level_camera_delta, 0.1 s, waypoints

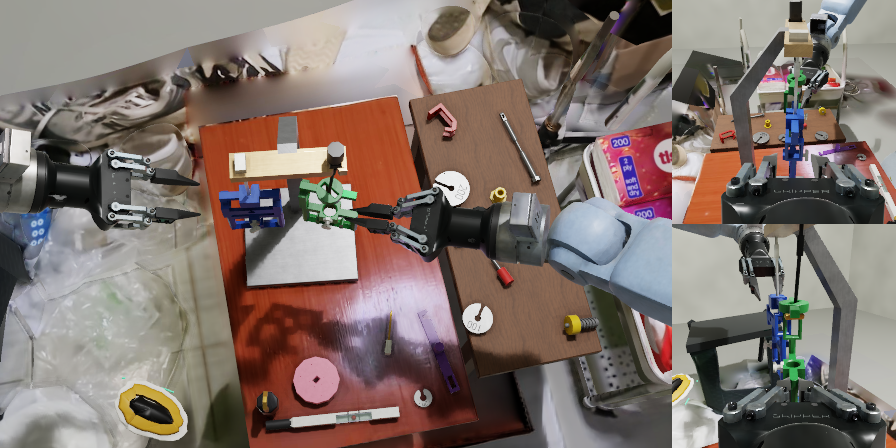R 22 1106 356, -95 26 19, 20 0 98, 9. L -176 1044 358, 87 50 6, 8 0 -100, 38. Camera 1352, 0 95 30, 100 0 0

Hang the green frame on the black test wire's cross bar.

R507502512501484499491 L500500500500500500501
